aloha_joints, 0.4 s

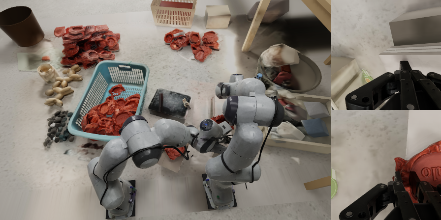R joints -7 14 -12 -128 -8 110 -6, 360 -469 119, -55 0 -84, 14 99 -9, 19. L joints -61 29 -13 -115 -22 172 -26, 216 -382 139, 1 -52 -86, 43 78 -46, 0. Camera -189 11 1248, 53 -2 -85, -8 -100 -3
[-1.061, 0.498, -0.223, -2.013, -0.383, 3.009, -0.451, 0.00, -0.125, 0.248, -0.203, -2.229, -0.134, 1.915, -0.107, 0.22]

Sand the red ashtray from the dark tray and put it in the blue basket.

[-1.065, 0.512, -0.219, -2.011, -0.380, 2.995, -0.456, 0.00, -0.134, 0.387, -0.188, -2.068, -0.092, 1.888, -0.140, 0.00]
